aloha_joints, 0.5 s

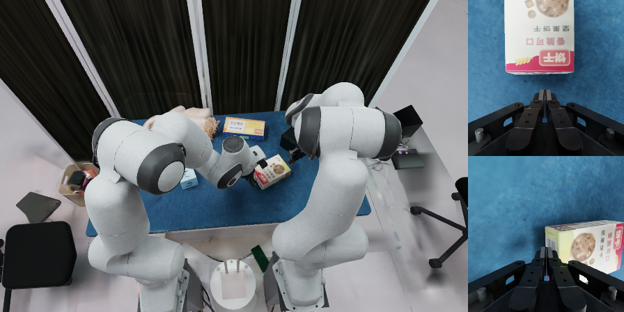R joints -5 15 -10 -137 29 132 74, 429 -304 60, -17 37 -91, -37 84 40, 1. L joints -13 14 -29 -148 7 173 -27, 348 -107 68, 11 -22 -97, -91 -42 0, 1. Camera -198 -5 1105, 54 -3 -84, -7 -100 -1
[-0.235, 0.239, -0.502, -2.586, 0.119, 3.027, -0.475, 0.01, -0.083, 0.261, -0.167, -2.384, 0.499, 2.302, 1.290, 0.02]

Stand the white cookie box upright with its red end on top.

[-0.361, 0.333, -0.378, -2.532, 0.170, 3.084, -0.527, 0.00, -0.085, 0.320, -0.147, -2.374, 0.524, 2.342, 1.247, 0.00]
